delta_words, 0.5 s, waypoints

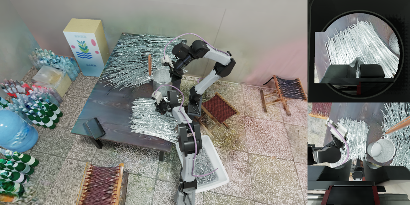R 111 793 732, -62 78 -9, -14 0 99, 39. L 18 1003 634, -70 59 41, 51 0 86, 2. Camera 1594, 0 82 57, 100 0 0

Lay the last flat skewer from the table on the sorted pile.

R right 0 open 1 L right 43 down 56 near 50 tipaway 5 ccw 18 tipleft 15 close 2
